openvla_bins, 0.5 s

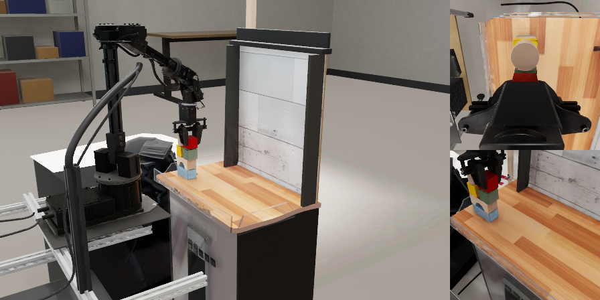R -93 -27 1206, 0 96 28, 84 -15 53, 28. Camera 445, 0 -95 -30

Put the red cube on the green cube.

127 129 129 129 128 128 184
